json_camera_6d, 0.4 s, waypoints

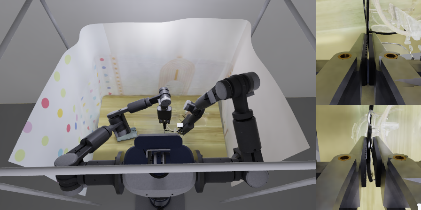R 149 183 1297, -24 45 86, 2 -88 47, 6. L 49 149 1313, 4 68 74, 99 4 -10, 1. Camera 1419, -1 -51 -86
{"right": {"position": [0.149, 0.183, 1.297], "rotation": [-0.970, -0.134, -0.204, 0.024, -0.883, 0.468], "gripper": 0.006}, "left": {"position": [0.049, 0.149, 1.313], "rotation": [0.100, -0.736, 0.670, 0.994, 0.044, -0.101], "gripper": 0.001}}

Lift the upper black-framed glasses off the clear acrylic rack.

{"right": {"position": [0.134, 0.165, 1.279], "rotation": [-0.941, 0.050, -0.334, -0.195, -0.889, 0.415], "gripper": 0.000}, "left": {"position": [0.029, 0.148, 1.280], "rotation": [-0.104, -0.734, 0.672, 0.993, -0.118, 0.025], "gripper": 0.000}}
